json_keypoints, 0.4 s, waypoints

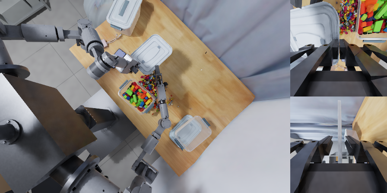R 509 -54 272, 53 85 1, 1 1 -100, 33. L 418 33 283, 34 2 -94, -94 -5 -34, 3. Camera 263 -215 1100, 9 9 -99, 75 -66 1
{"right": {"points": [445.9, -155.9, 271.0, 509.2, -54.3, 299.0, 509.6, -53.9, 245.7]}, "left": {"points": [377.2, 31.1, 395.6, 407.2, 32.5, 278.9, 429.1, 33.6, 286.8]}}

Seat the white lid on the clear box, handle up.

{"right": {"points": [446.0, -156.0, 269.9, 509.4, -54.2, 281.1, 509.6, -54.1, 261.1]}, "left": {"points": [377.2, 31.1, 395.6, 408.8, 32.6, 279.4, 427.5, 33.5, 286.3]}}
